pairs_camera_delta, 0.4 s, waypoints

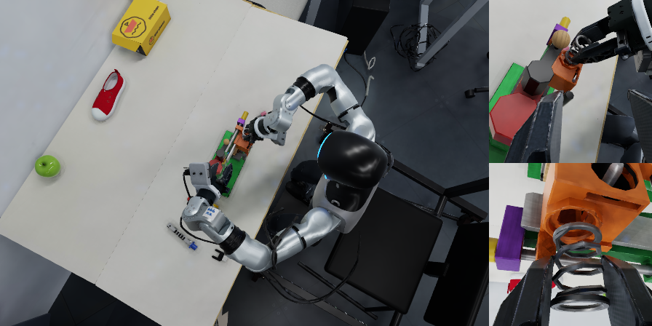R 6 -90 1031, -51 12 85, -19 95 -25, 27. L -58 9 890, 34 -68 65, 89 1 -45, 39. Camera 1159, 0 -24 -97

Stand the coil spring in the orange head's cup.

R: position x=+0 y=-1 z=+3 rotation rx=+0.1 ry=-0.7 rz=-0.2 grip=-27 | L: position x=+1 y=+0 z=+0 rotation rx=+0.0 ry=+0.1 rz=+0.1 grip=+1
